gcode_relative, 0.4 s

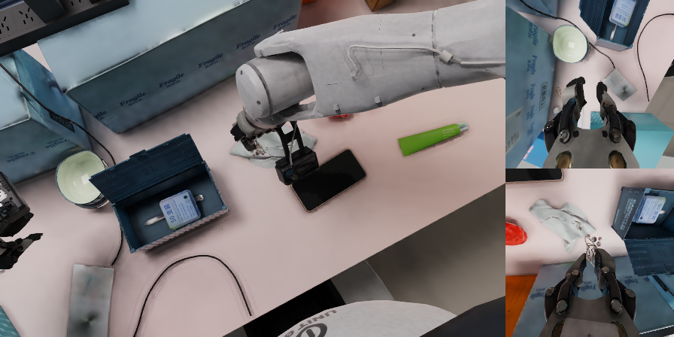R 414 -78 158, 1 16 -99, -5 99 16, 15. L 429 340 208, 10 -42 -90, -97 -23 0, 20. Camera 238 11 919, 15 -8 -98, -46 -89 0

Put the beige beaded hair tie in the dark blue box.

T1 G91 G1 X-25.3 Y102.1 Z0.1 A2.0 B0.0 C-1.2 S0.0
T2 G91 G1 X0.0 Y0.0 Z0.0 A0.0 B0.0 C0.0 S20.1
